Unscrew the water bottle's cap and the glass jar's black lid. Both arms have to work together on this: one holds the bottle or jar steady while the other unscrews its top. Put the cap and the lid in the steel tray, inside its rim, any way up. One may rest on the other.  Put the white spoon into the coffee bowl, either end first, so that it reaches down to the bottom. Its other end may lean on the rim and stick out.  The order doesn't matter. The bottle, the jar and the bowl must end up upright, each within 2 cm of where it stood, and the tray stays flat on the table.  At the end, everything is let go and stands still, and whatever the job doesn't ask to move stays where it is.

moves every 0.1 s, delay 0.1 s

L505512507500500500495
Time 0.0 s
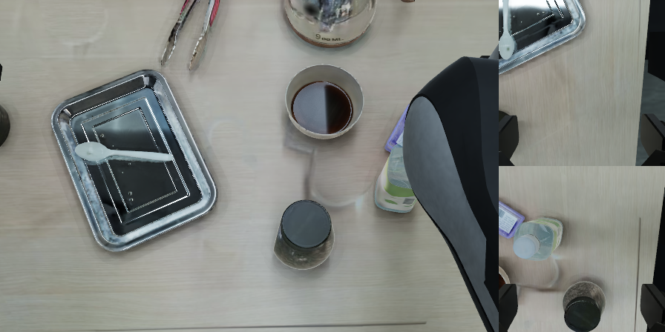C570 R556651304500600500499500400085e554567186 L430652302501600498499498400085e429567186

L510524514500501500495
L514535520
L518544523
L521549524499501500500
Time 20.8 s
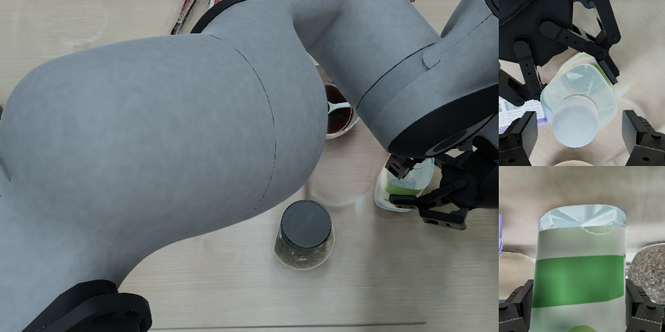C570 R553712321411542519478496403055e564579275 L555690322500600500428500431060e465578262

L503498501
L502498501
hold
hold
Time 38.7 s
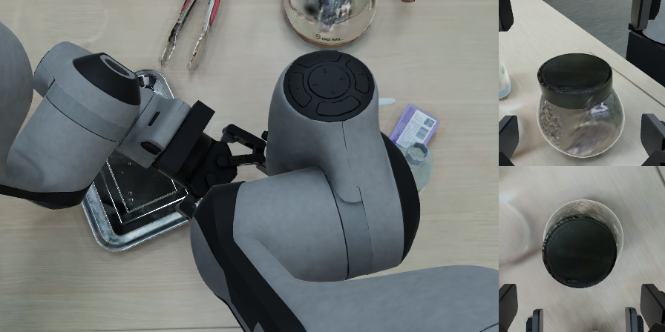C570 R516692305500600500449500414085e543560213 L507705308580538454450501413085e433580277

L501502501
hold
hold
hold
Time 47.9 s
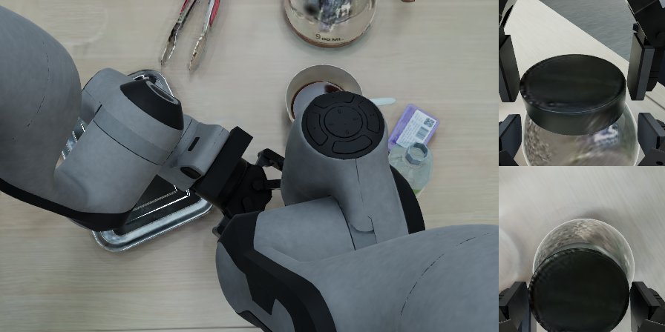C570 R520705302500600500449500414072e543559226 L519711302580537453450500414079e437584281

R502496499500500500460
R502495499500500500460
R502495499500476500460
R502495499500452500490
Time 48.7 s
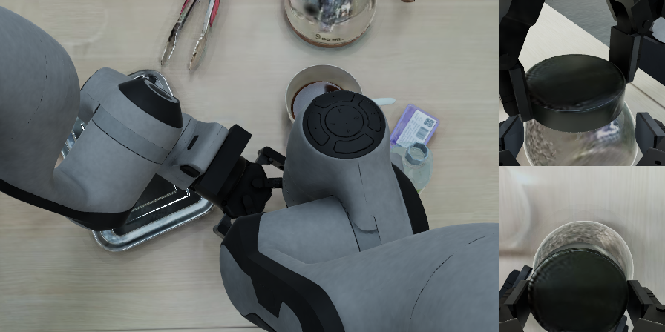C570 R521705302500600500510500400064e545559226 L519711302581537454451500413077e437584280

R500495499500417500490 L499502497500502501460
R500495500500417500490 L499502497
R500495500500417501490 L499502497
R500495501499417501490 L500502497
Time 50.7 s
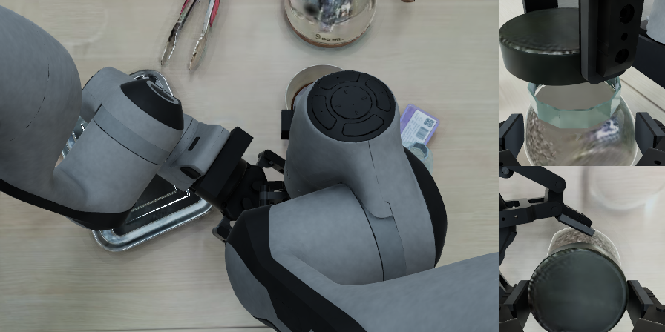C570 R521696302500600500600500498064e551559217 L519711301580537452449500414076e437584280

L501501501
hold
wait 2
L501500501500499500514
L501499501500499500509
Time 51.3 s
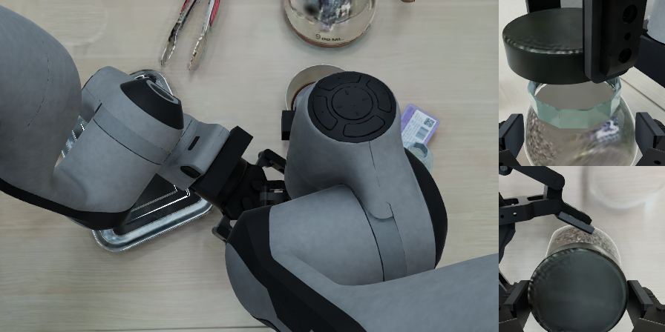C570 R521696302500600500600500498064e551559217 L519711301580538453449500414076e437584280

L501498501500499500509
L501497500
L490492506
L479488512
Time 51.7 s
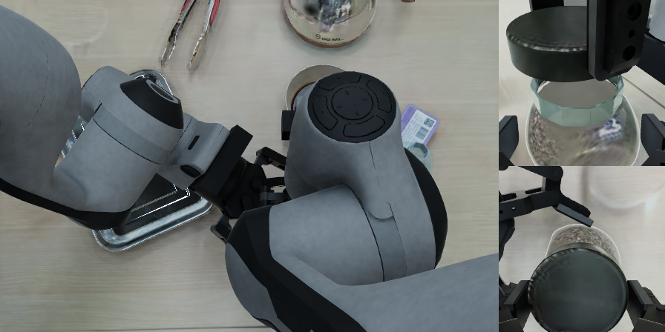C570 R521696302500600500600500498064e551559217 L518711302580538453450500414085e437584280

L467484515
L458480513
L454480499499503499500
L454481485499503499500
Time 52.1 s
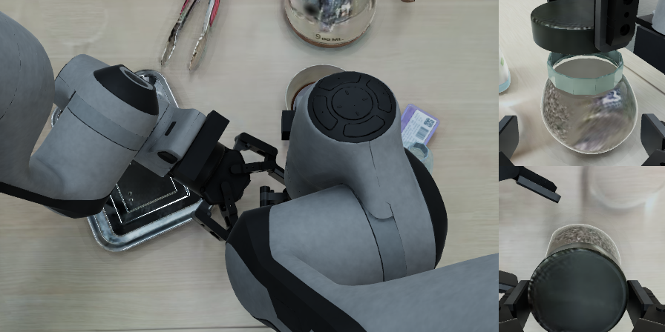C570 R521696302500600500600500498064e551559217 L510710308581539456452500412085e434583280

L455484473499503499500
L456485465499503499500
L455485461500504498500
L454484460500504498500
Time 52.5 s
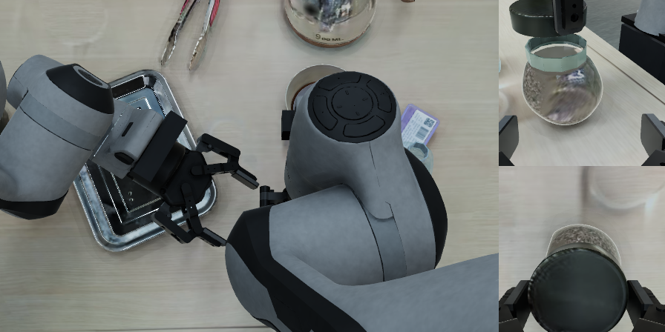C570 R521696302500600500600500498064e551559217 L497708305581538456452499412085e429580277

L465485467501504498500
R488494505 L466485468501503498500
R477487510 L464485467501503498500
R466481514 L460484464501504498500
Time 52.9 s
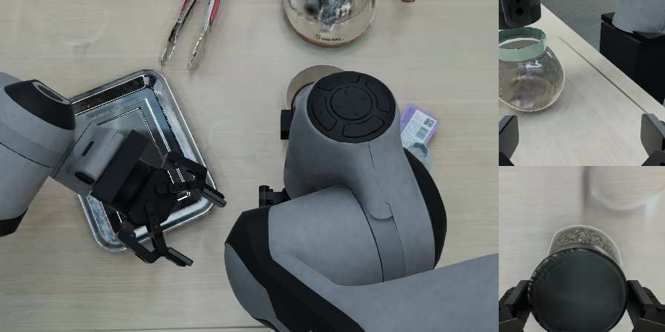C570 R520695303500600501600501499064e550559217 L487707299581538455452499412085e426576273

R470484512 L467485469501503498500
R468491512497502499490 L466485469501503498500
R467499512496503499490 L465485467501503498500
R463504515496503499490 L460485464501503498500
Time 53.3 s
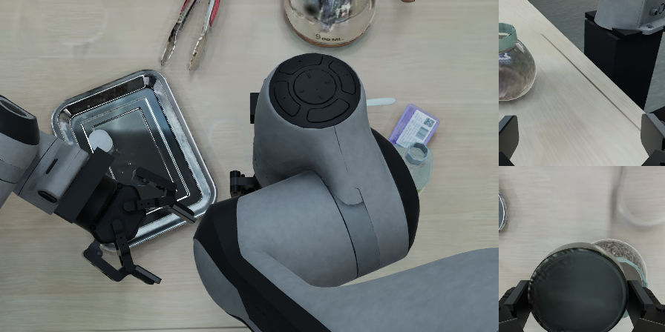C570 R511690307499600504600501501064e549559217 L476706293581539455452499412085e423574269

R470507512496503499490 L469485470500503498500
R468513514496503498490 L468485469500503497500
R466518516496503498490 L467485468501503497500
R462522520497502498490 L462485465501503497500
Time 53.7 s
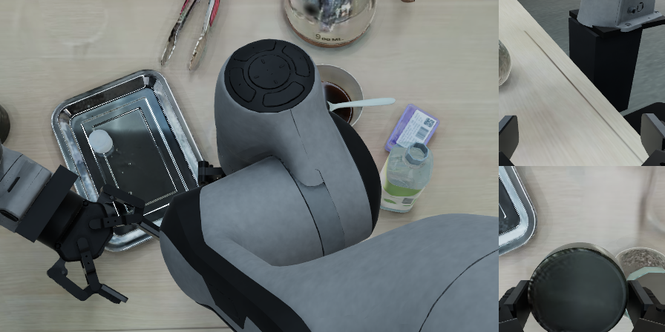C570 R502691309498600503600502500064e547559224 L466705287580539455452498412085e420571265

R469520518497502498490 L470486471501502497500
R466522520497502498490 L482487478501502497500
R464523521498503499490 L493488484501503498500
R458525524499503499490 L500489486501504498500
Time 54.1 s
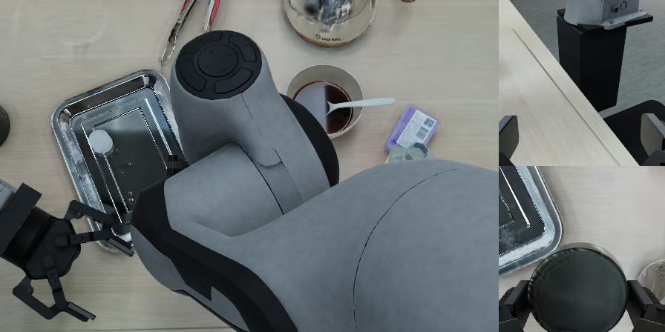C570 R493695312499600501600501500064e544560234 L457704282581539456452499412085e418570262

R455527525 L502489487500504498500
R453528525 L502490487500504498500
R453529526498502499490 L502490487500504498500
R454530526 L501492489500503498500
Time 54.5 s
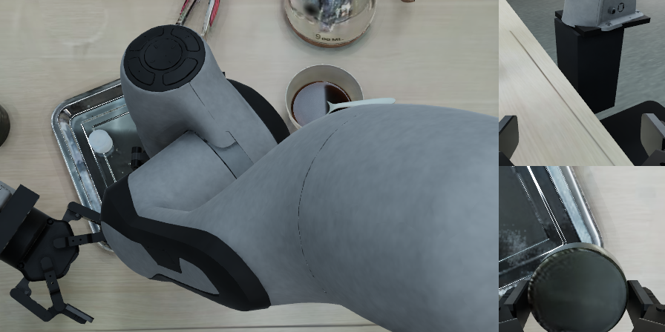C570 R483699316499600501600501500064e540563244 L457703281581538455452499412085e418570261

R454531527498502499490 L501494493
R458531526499503499490 L501497496
R467535523499503498490
R478537519499503498490
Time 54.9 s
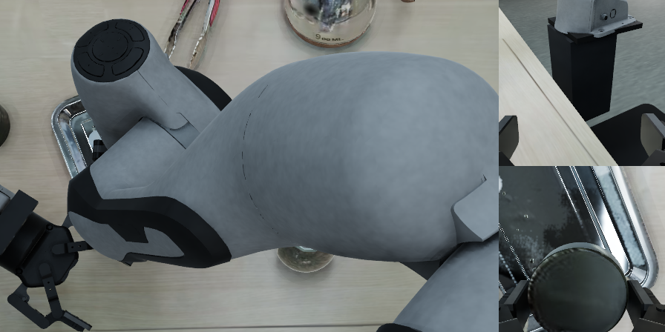C570 R468705321498600501600502500064e534569257 L458701278580537453450500414085e419568259

R486537516499503498490
R492529514500502498490
R496525512500502498490
R498522510501502498490
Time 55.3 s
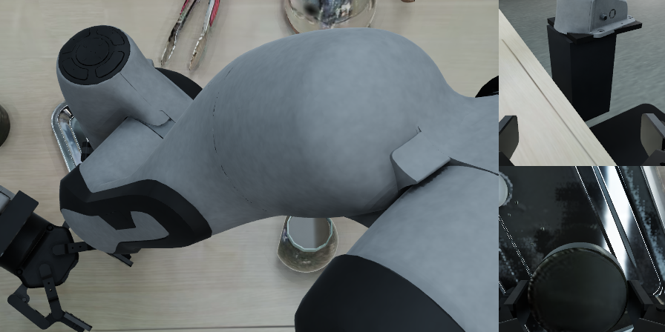C570 R463713323498600499600502500064e531575264 L458701278580537453449500414085e419568259

R500521509501503498490
R500521508501503498490
R501520508501502498490
R500520508
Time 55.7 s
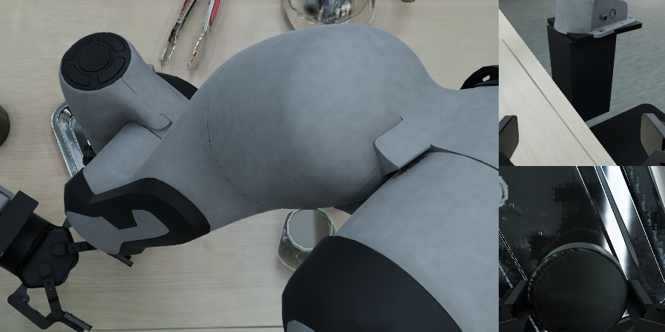C570 R463716323498600499600502500064e530576266 L458701278580537453449500414085e419568259

R500519508
R500518508501502498490
R500516508501502498490
R500513508501503498490
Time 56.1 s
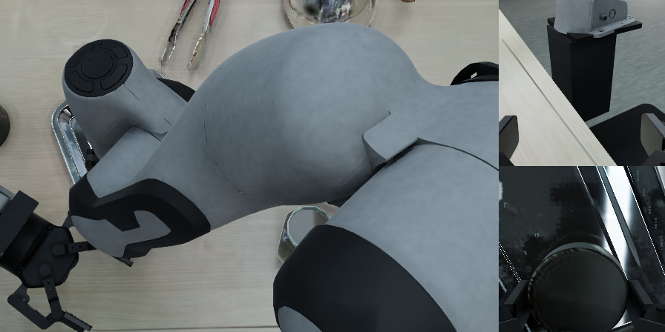C570 R463719323498600499600502500064e529578268 L458701278580537453449500414085e419568259

R500511509501503498490
R500509509501502498490
R501509508 L499501502
R501509508 L499501502
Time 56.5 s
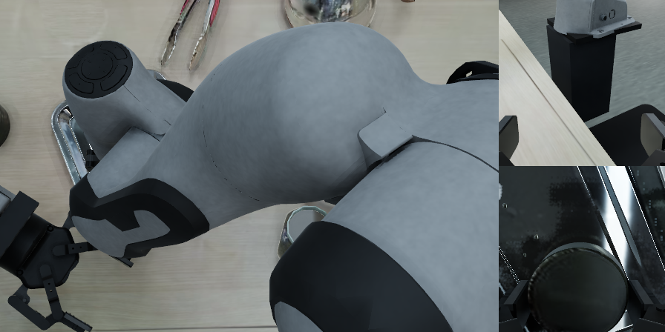C570 R463720324499600499600501500064e528579268 L458701278580537453449500414085e419569259

R501509506 L499500502
R500507504
R500504502
hold
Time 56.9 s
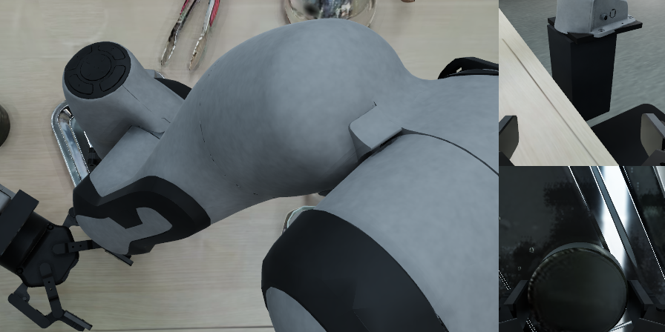C570 R463722325500600500600500498064e527580270 L458701278580537453449500414085e419569260

hold
R500497500
R501497499
R501498499
R502498499
R502498499
R502498499
R502498499
R502498499
R502498499
R502498499
R502498499
R502498499
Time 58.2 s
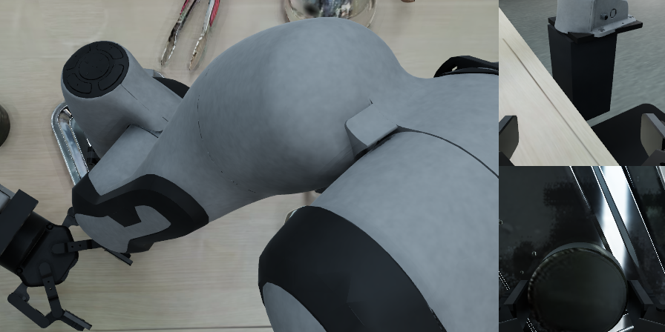C570 R463723326500600500600500498064e527581270 L458701278580537453450500414085e419569260

R501499499
hold
hold
R501500498
R501500498500500501521
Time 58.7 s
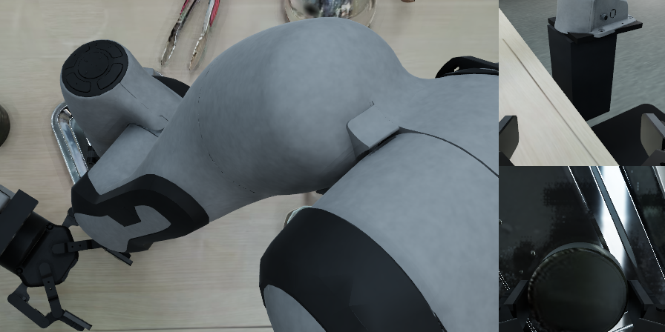C570 R463722326500600500600500498064e527580270 L458701278580537453449500414085e419569260

R500499499500500501521
R500498499500500501521
R499498500500500501514
R499478500
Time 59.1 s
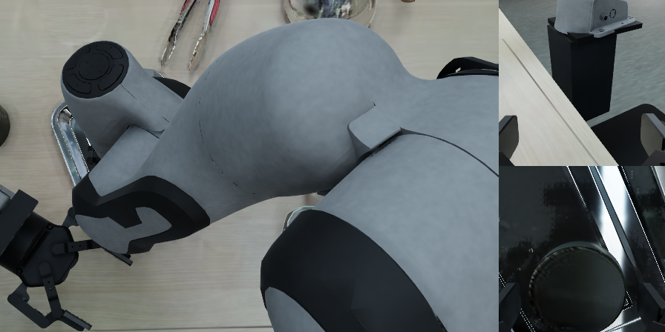C570 R464722325501600500600499498083e528580270 L458701278580537453449500414085e419569260

R499458500
R499437499
R501424498
R502442497
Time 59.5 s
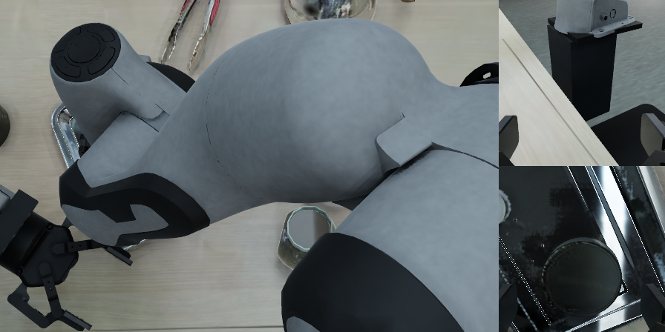C570 R463711326500600500600500497085e530576265 L458701278580537453449500414085e419569260

R503465496
R503488495
R502502495
R501506496497499501500
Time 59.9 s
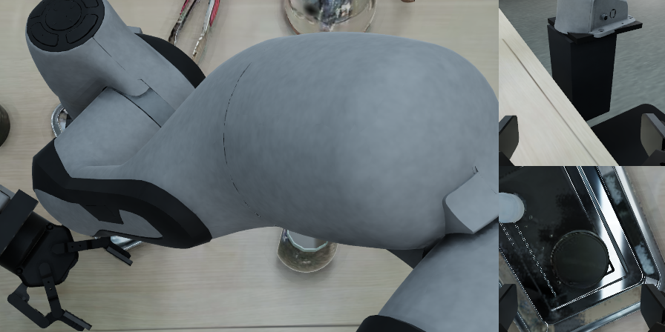C570 R463698326501600502600499497085e534570257 L458701278580537453449500414085e419569260

R499504499
R497502501
R496501502
R496501502
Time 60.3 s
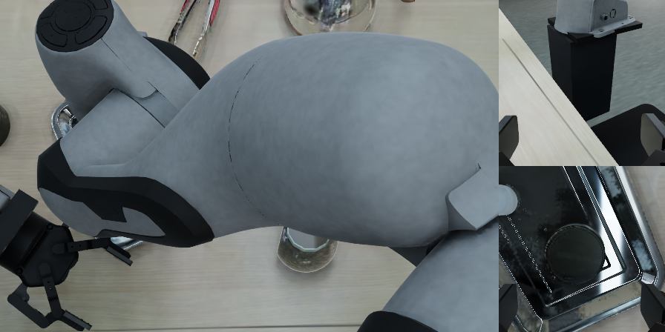C570 R464700325500600500600500498085e534570258 L458701278580537453449500414085e419569260

R496500503
R496500503
R497500503
R498500502
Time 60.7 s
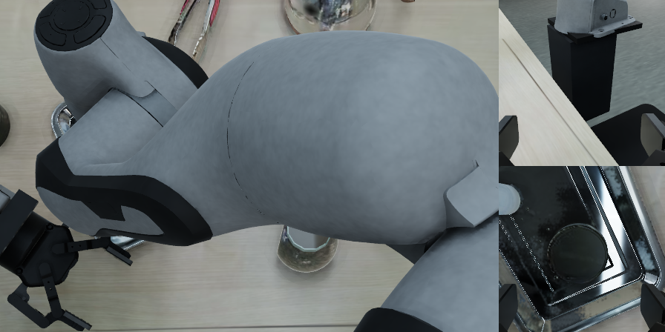C570 R464700325500600500600500498085e534570258 L458701278580537453449500414085e419569260

hold
hold
hold
hold
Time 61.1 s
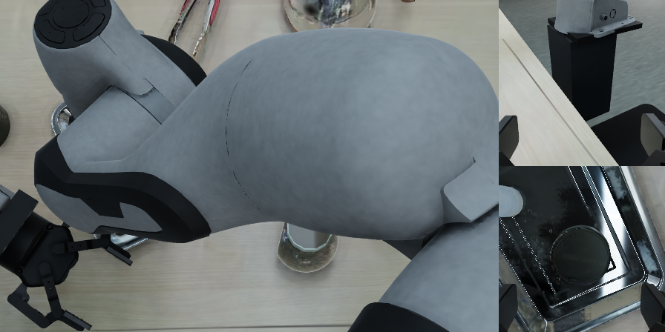C570 R463700326500600500600500498085e534570258 L458701278580537453449500414085e419569260

hold
hold
hold
hold
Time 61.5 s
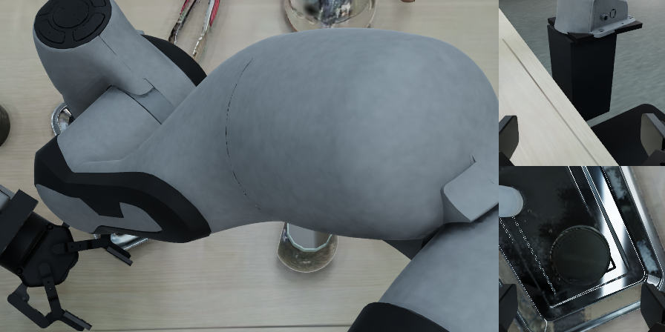C570 R463700326500600500600500498085e534570258 L458701278580537453449500414085e419569260

hold
hold
hold
hold
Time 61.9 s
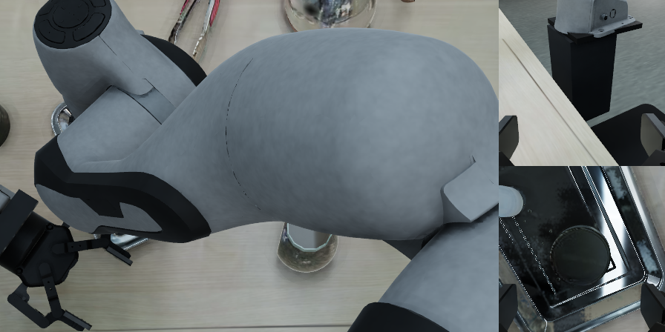C570 R463700326500600500600500498085e534570258 L458701278580537453449500414085e419569260

hold
hold
hold
hold
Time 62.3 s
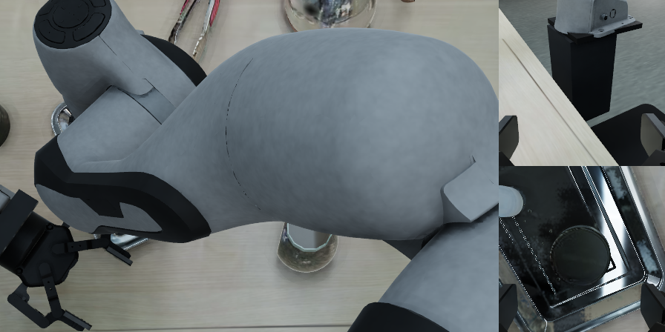C570 R463700326500600500600500498085e534570258 L458701278580537453449500414085e419569260

done
